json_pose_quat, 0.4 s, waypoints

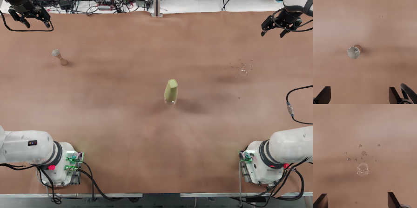R 532 -545 309, -3 4 -100, -6 -100 -4, 85. L 561 570 346, -2 3 -100, 2 -100 -3, 85. Camera -87 14 1043, 34 0 -94, 0 -100 0
{"right": {"position": [0.532, -0.545, 0.309], "rotation": [0.018, -0.999, 0.030, 0.017], "gripper": 0.085}, "left": {"position": [0.561, 0.570, 0.346], "rotation": [0.016, -1.000, -0.010, 0.010], "gripper": 0.085}}

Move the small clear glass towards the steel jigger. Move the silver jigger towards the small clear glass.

{"right": {"position": [0.496, -0.534, 0.149], "rotation": [0.000, -1.000, -0.005, 0.001]}, "left": {"position": [0.568, 0.610, 0.201], "rotation": [-0.002, -1.000, -0.001, 0.000]}}
